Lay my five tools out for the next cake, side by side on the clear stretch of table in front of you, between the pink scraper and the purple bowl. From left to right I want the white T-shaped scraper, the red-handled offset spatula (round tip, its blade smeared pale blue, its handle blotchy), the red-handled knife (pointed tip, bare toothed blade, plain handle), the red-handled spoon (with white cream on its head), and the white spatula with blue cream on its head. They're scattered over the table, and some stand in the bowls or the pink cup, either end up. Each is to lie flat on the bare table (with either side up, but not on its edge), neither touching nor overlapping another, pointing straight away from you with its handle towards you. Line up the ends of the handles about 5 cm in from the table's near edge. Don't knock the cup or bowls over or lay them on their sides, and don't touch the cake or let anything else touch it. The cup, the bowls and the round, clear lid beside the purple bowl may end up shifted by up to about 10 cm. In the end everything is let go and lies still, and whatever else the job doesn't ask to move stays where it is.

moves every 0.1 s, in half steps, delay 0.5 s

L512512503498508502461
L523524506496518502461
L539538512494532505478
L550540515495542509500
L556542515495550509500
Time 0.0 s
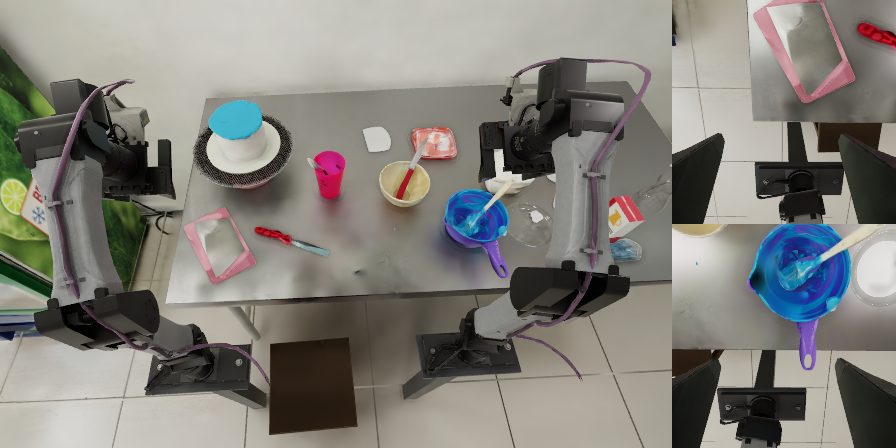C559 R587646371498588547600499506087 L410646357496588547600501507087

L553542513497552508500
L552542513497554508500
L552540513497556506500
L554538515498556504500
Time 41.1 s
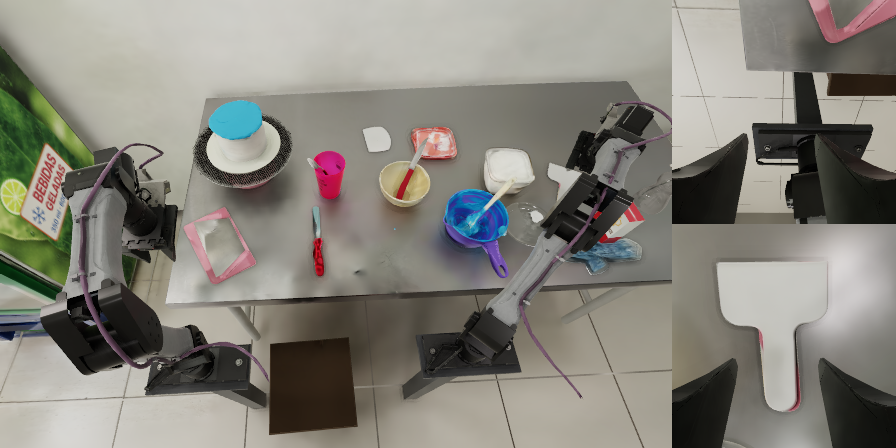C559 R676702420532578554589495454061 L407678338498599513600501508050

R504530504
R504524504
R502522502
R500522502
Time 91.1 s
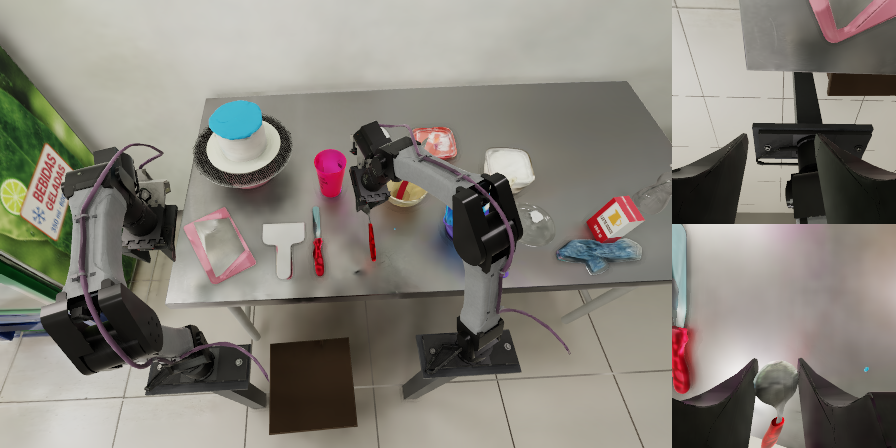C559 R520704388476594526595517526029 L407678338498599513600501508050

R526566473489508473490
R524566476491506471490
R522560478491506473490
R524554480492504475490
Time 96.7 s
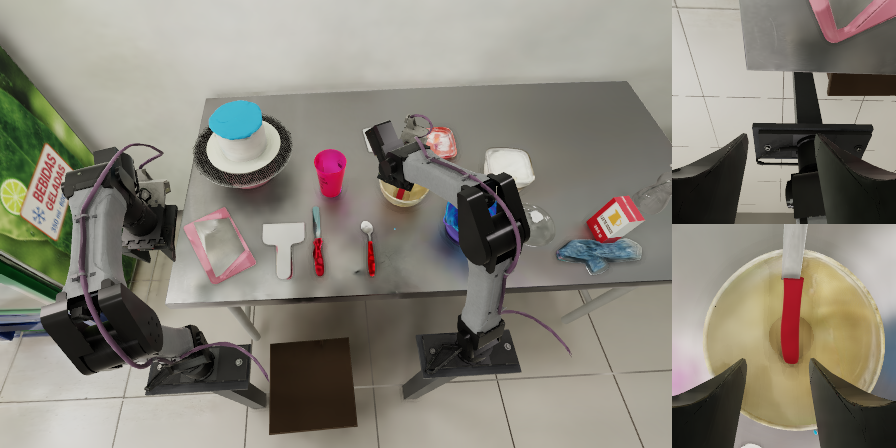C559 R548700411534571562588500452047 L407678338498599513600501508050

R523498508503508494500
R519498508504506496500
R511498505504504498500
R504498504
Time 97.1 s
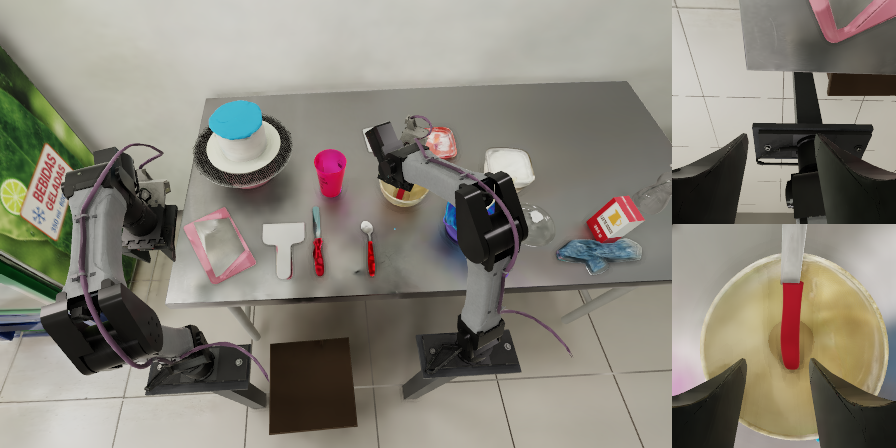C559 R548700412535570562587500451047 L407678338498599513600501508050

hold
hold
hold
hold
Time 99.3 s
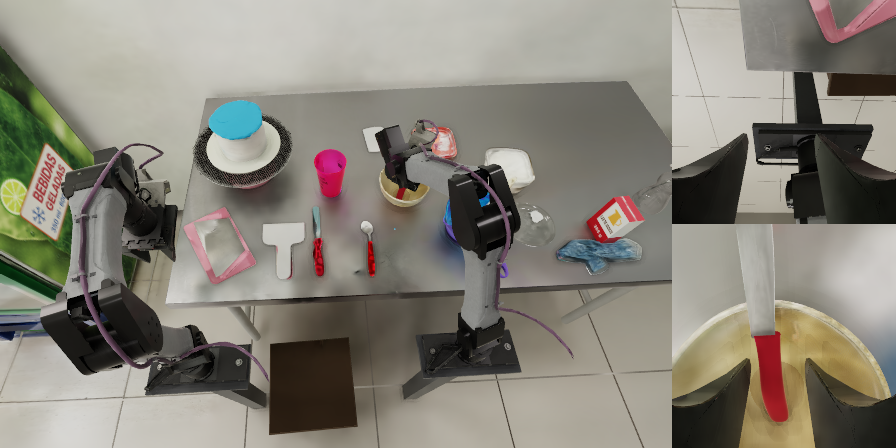C559 R556709419541568561583499445041 L407678338498599513600501508050

R489496509498494502500
R491492509500494504500
R491488509
R493486509
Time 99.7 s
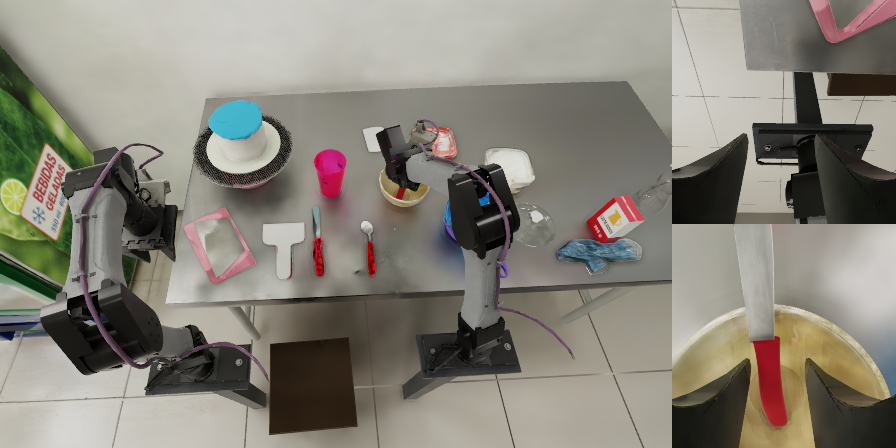C559 R557710419541568560583498445041 L407678338498599513600501508050

R495486509
R499488506
R500492502
R500494502
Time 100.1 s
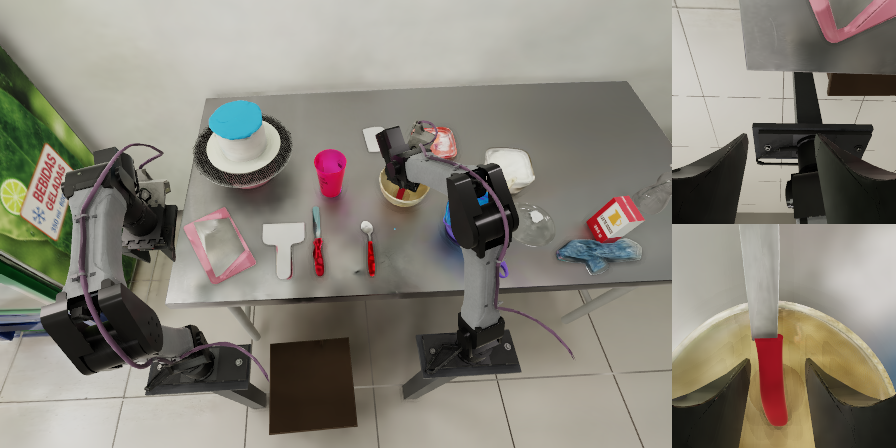C559 R556711419540570560585498447041 L407678338498599513600501508050

R500494502
R500494502
R500494502
R500494502
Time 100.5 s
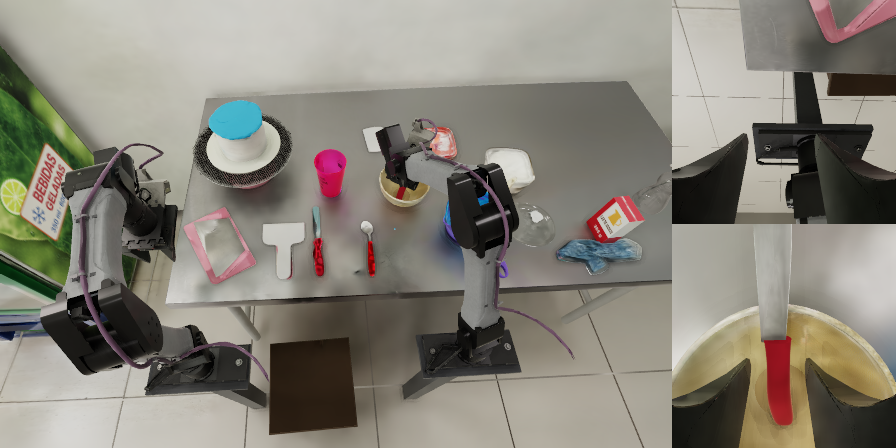C559 R555710420539569561585499447041 L407678338498599513600501508050

R500494500
R500494500
R500496500
R500496500
R500496500
R502496500
R502496500
hold
R500496500
R500496500500500500460
R500496500500500500460
R500496500500500500480
R500496500500500500483
R500496500500500500483
R500496500500500500483
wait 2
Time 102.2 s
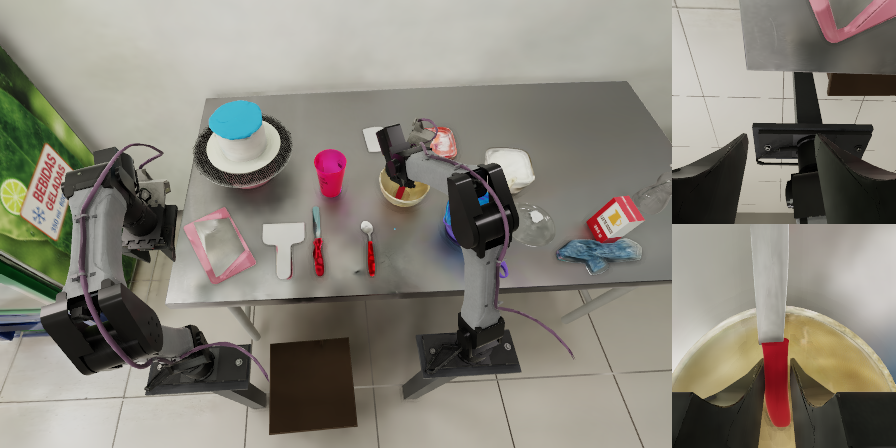C559 R555710420539569561585499447018 L407678338498599513600501508050

hold
hold
hold
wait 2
R498486498502498500490
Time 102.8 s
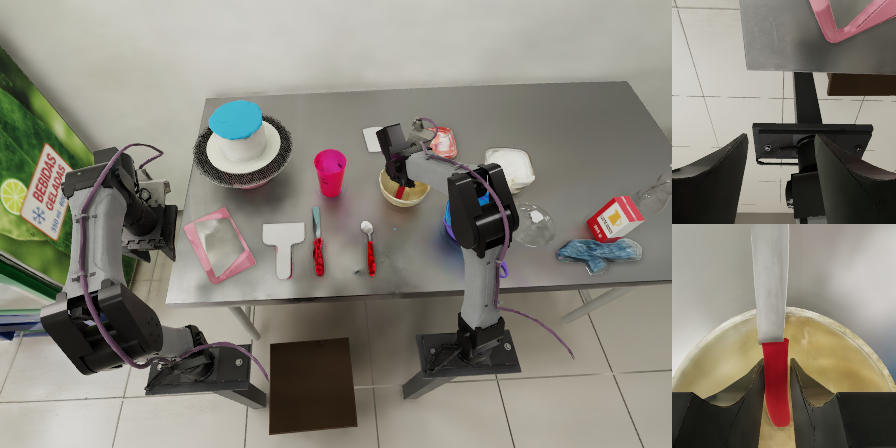C559 R555709420538569561585499447018 L407678338498599513600501508050

R496472498
R492452497506494501490
R488438501508492503490
R484422500513492507490
R480414500515492509490
R476402502517492512490
R476394504519492514490
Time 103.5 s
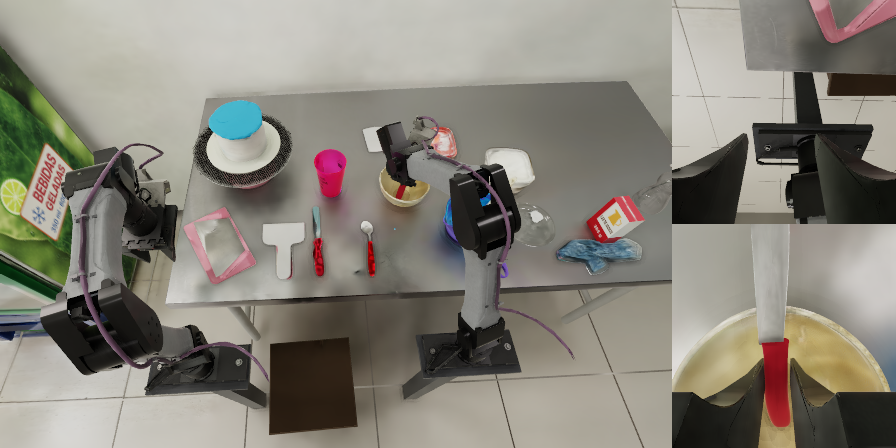C559 R556706420538569562585500447018 L407678338498599513600501508050

R472390497520490516490
R469390489518488516490
R461452470499486512490
R452514456484484506490
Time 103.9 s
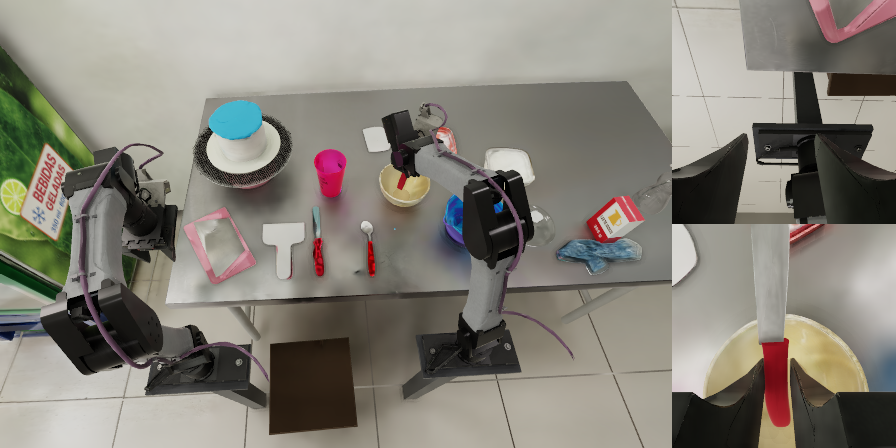C559 R555691420534565568586508449018 L407678338498599513600501508050

R445566447472480501490
R442588441468480499490
R447598433466482497490
R453608426463484496490
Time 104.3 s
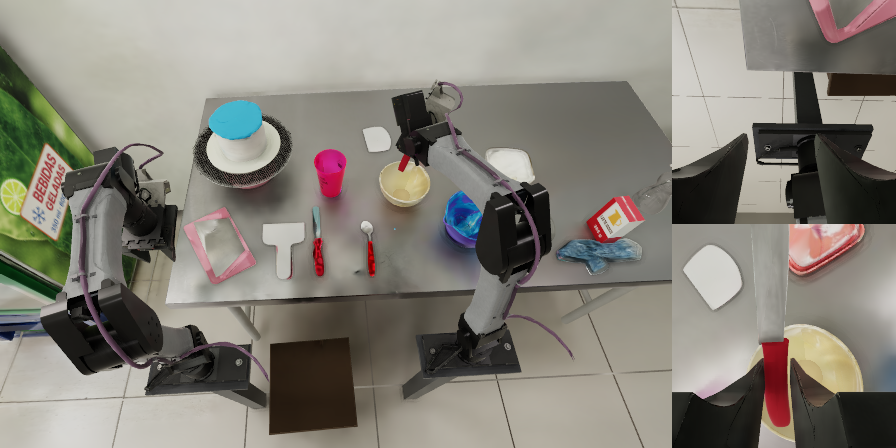C559 R553671419527559576586520453018 L407678338498599513600501508050

R464588443472488497490
R466584441472488497490
R465588433469486495490
R460598418465484493490
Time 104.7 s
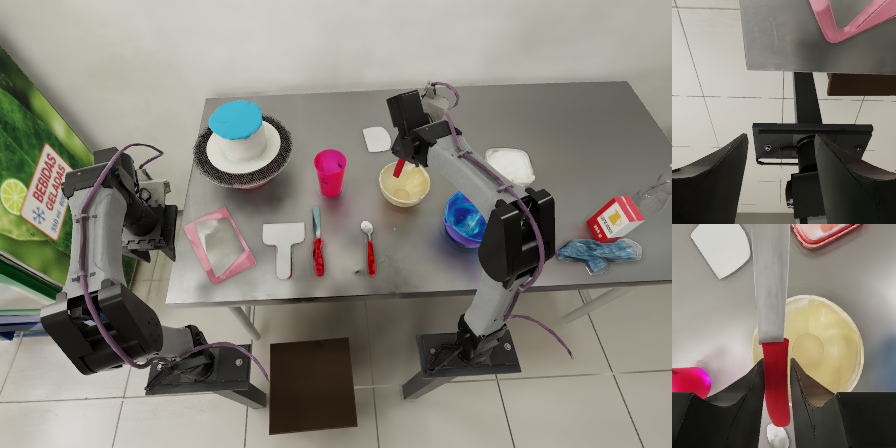C559 R547676411521567571590514459018 L407678338498599513600501508050

R466580437474488497490
R462574437476488498490
R455574432474486499490
R446582417470480499490
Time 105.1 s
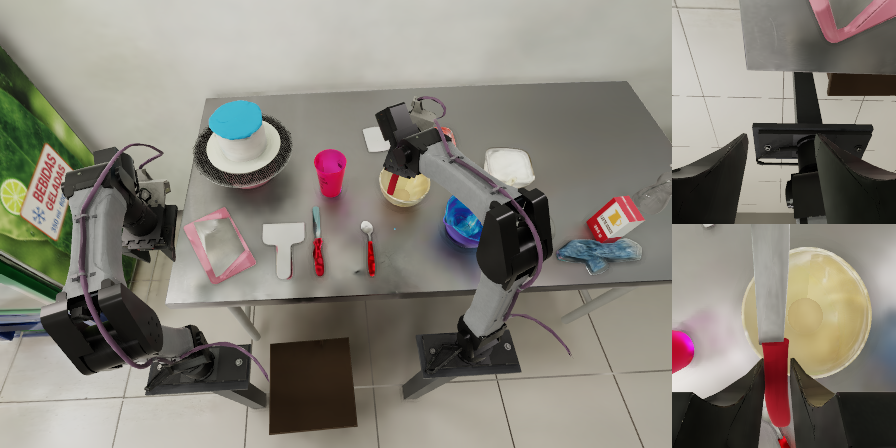C559 R543684404518575564593508464018 L407678338498599513600501508050

R457572434476486498490
R460576436476486498490
R455580434476484496490
R444590423472480497490
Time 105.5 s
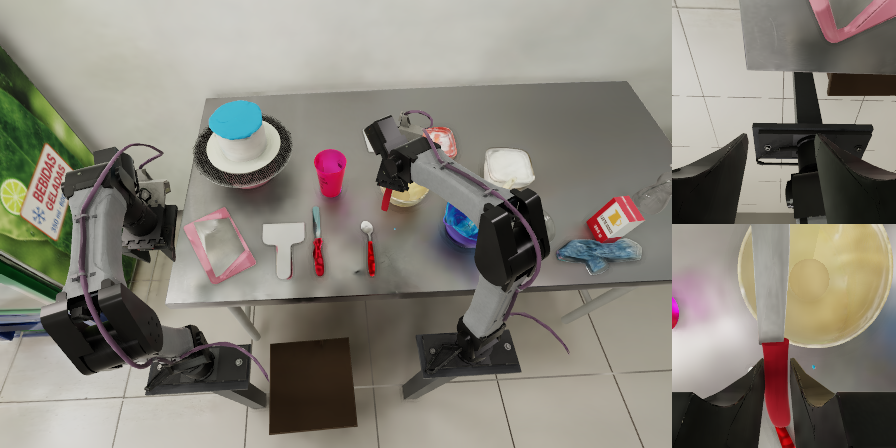C559 R536690394514581557596504471018 L407678338498599513600501508050

R458582436474486497490
R463592433471486493490
R465602427469486491490
R460608418467482489490
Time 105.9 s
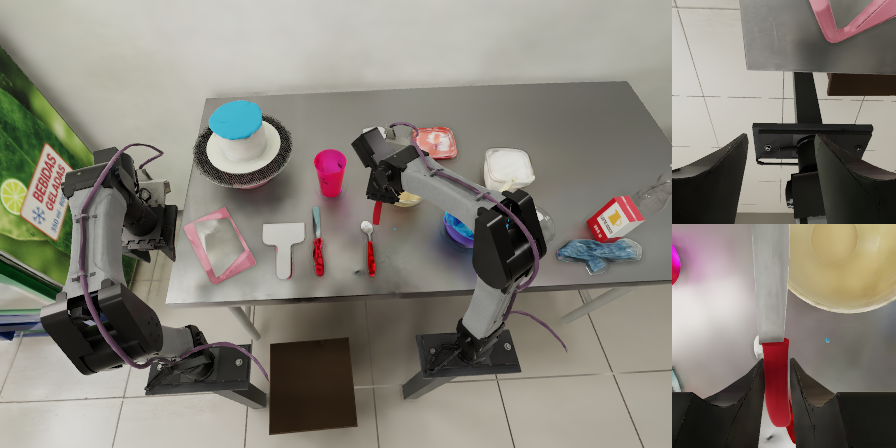C559 R530694388509584554597504478018 L407678338498599513600501508050

R459612414467482489490
R468606417469484489490
R477598424471488489490
R481590433473490489490
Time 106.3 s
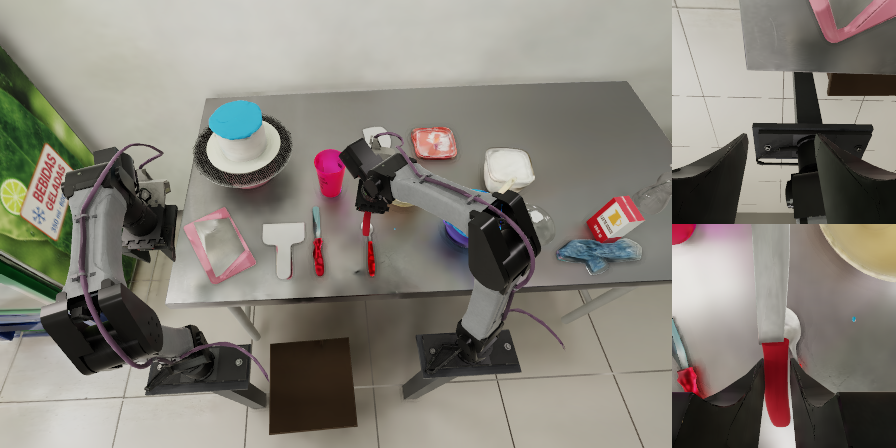C559 R521699381502588548599504488018 L407678338498599513600501508050

R486584441477490488490
R491580445477492490490
R493574448479492490490
R498568456481494490490
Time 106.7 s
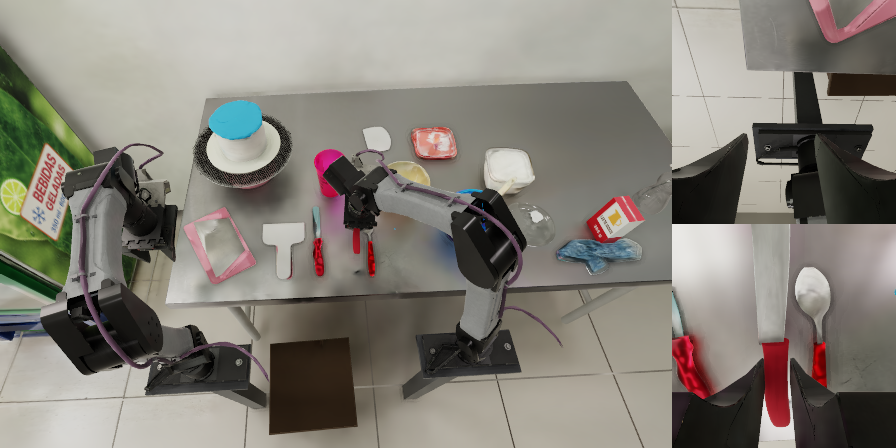C559 R515707373500592540600502495018 L407678338498599513600501508050

R496566462485494491490
R493562469487492491490
R491560471487492493490
R489560473487490493490
